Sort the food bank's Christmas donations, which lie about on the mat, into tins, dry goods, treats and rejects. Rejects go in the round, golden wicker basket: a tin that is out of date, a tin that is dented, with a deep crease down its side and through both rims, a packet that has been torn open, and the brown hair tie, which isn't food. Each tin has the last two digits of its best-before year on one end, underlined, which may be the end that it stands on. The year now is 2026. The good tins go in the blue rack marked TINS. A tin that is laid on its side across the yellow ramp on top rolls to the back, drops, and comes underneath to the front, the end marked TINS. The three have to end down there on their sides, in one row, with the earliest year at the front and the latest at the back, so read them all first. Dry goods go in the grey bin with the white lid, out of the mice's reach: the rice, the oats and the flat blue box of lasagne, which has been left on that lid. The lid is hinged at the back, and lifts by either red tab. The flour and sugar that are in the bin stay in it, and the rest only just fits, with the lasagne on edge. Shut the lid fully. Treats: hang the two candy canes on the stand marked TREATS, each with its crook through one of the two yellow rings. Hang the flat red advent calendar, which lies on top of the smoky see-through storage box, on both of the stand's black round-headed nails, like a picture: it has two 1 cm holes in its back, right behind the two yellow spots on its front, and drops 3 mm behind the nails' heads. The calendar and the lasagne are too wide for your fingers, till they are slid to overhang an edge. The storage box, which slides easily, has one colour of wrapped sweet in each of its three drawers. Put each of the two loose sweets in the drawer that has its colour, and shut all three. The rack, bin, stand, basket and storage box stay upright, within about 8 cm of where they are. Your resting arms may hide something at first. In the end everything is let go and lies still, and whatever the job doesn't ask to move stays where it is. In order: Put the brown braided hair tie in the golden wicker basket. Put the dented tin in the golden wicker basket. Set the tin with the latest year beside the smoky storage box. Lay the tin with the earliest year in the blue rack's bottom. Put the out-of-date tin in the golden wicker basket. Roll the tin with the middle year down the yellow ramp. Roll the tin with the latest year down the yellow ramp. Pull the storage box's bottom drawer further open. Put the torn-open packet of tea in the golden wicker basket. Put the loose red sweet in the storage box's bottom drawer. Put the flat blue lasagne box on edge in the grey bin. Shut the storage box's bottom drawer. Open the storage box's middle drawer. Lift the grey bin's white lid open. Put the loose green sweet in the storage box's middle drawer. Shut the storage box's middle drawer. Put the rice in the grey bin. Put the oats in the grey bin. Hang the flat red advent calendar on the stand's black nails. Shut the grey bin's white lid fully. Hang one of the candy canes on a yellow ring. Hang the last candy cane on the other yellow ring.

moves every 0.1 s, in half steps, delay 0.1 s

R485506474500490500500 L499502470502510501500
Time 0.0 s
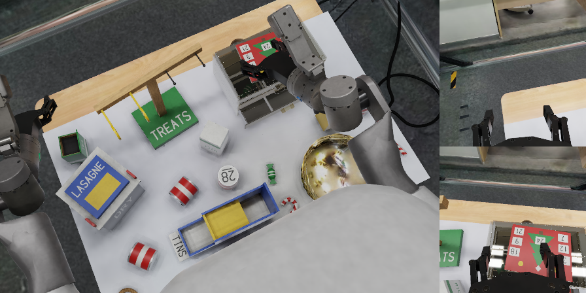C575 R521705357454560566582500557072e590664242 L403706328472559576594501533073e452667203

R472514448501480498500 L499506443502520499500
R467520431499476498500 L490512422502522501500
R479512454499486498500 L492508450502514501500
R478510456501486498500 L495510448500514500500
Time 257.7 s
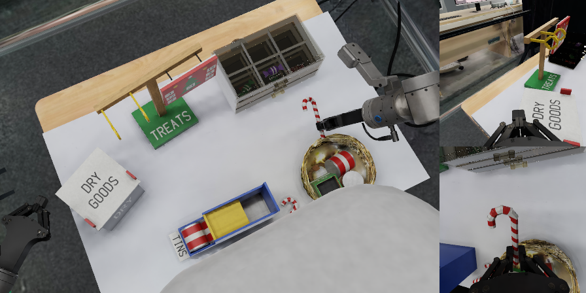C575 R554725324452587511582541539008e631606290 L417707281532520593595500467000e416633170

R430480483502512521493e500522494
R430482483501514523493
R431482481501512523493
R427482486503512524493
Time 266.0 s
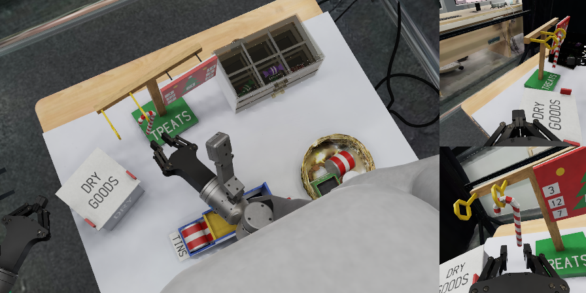C575 R470714312426510566564538567024e582660277 L417707281532520593595500467000e416633170

R544504472502488488500e556486502
R537502480504484487500e555480511
R541500481506476481500
R553502485508472475500
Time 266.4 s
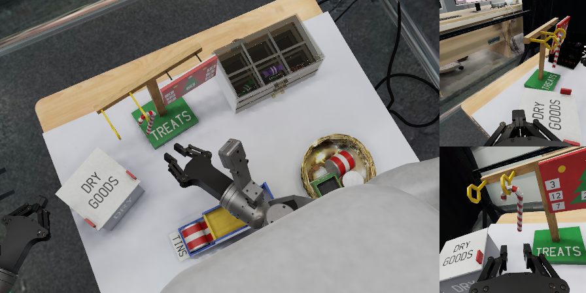C575 R478715306419516557559530575024e593656280 L417707281532520593595500467000e416633170

R549496484510470476500
R550496482509470478500
R551498484507470477500
R549498484508470475500
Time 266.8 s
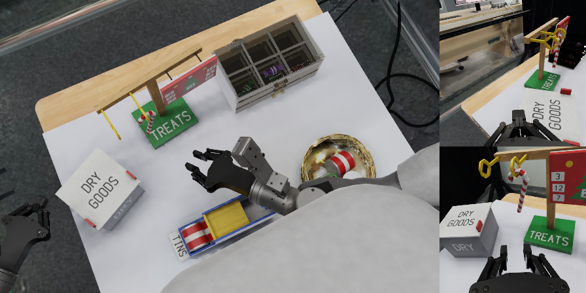C575 R488715301413528540545516588024e605646288 L417707281532520593595500467000e416633170

R549496484510472476500
R549496484509472478500
R549498484507470477500
R548498485508470475500
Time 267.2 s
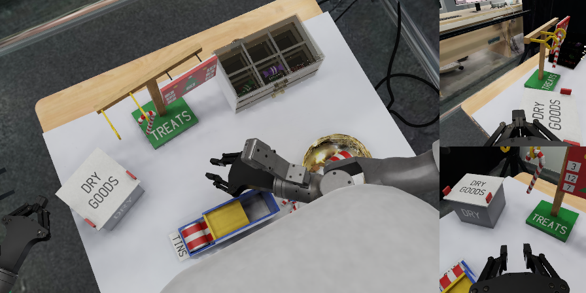C575 R497716297412542523527505596024e614635293 L417707281532520593595500467000e416633170

R548498485510472476500e537450503
R549496484509472478500e534454500
R549496484507472477500
R548496485507472477500
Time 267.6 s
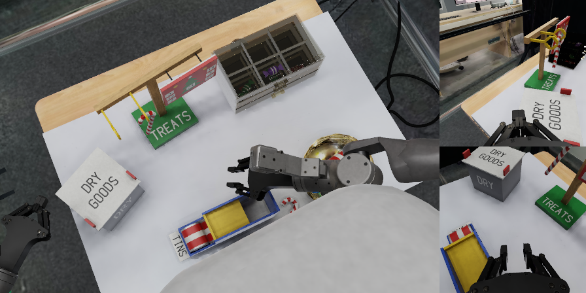C575 R507717292418557507506496600024e621625294 L417707281532520593595500467000e416633170

R546496485509472478500
R548498485510470476500
R547498483508470475500
R546496485507472477500
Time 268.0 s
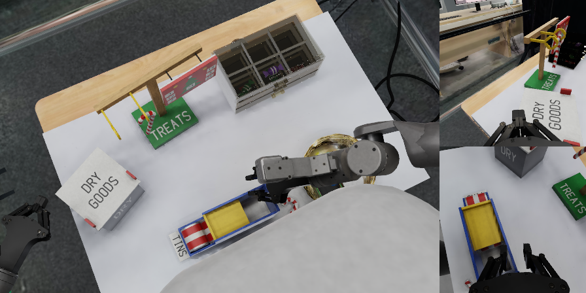C575 R517717288429570494483492598024e624617294 L417707281532520593595500467000e416633170

R546496485509472478500
R548498485509472478500
R547498483507472477500
R547498483508472475500
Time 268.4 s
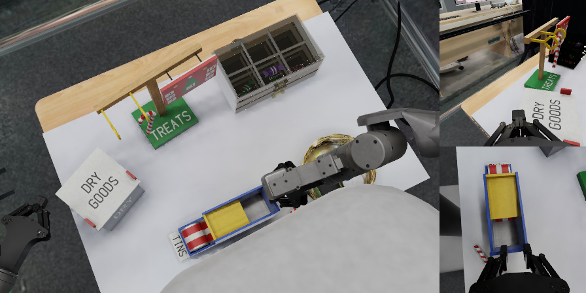C575 R528718284445582484461491592024e626612295 L417707281532520593595500467000e416633170

R545496482507470477500
R546496480507470477500
R547498483509472478500
R539514481506474479500
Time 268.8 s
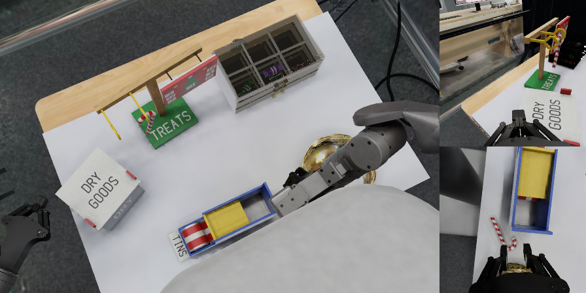C575 R538718280464591480441495580024e626610296 L417707281532520593595500467000e416633170

R534532479506474479500
R512548483504484489500
R495550490e479540506
R495548494e483538501
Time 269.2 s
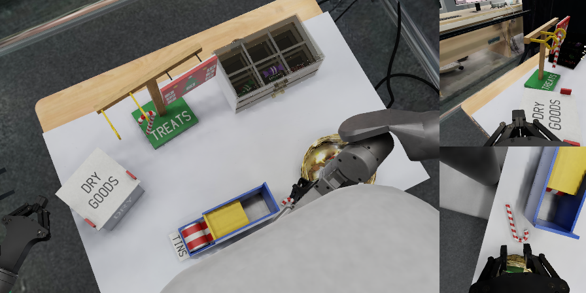C575 R542725277477595479430499571024e622613298 L417707281532520593595500467000e416633170

R498528493
R497522495
R495524496
R495524496
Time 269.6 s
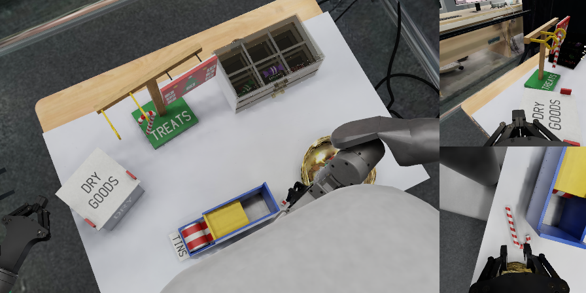C575 R541731276477595479430499571024e620618299 L417707281532520593595500467000e416633170

R497520495
R499518496
R499516496
R499516498
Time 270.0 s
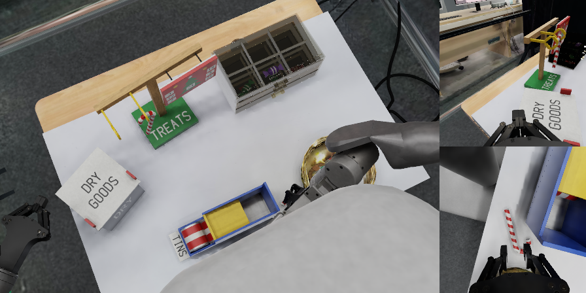C575 R541735276477595479430499571024e618621299 L417707281532520593595500467000e416633170

R497516497
R499512496
R501504496
hold
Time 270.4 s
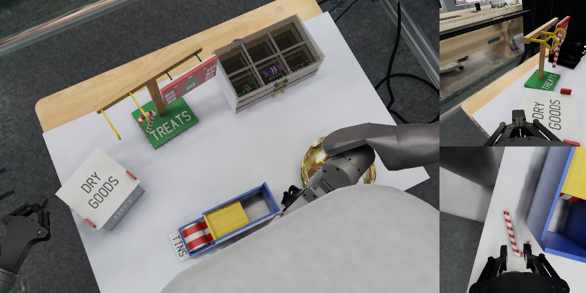C575 R540737276477595479430499571024e616623299 L417707281532520593595500467000e416633170

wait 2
R500524494
R499542491
R499538489
R499532491
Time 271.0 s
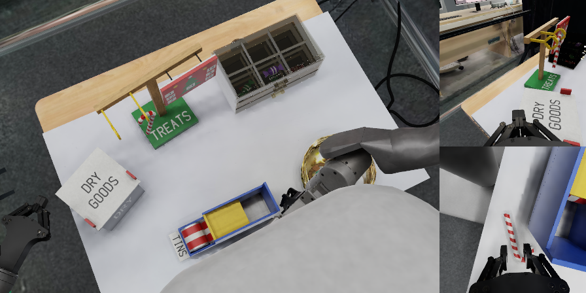C575 R540742275477595479430499571024e615625299 L417707281532520593595500467000e416633170

R498530493
R500526494
R500522494
R499512496
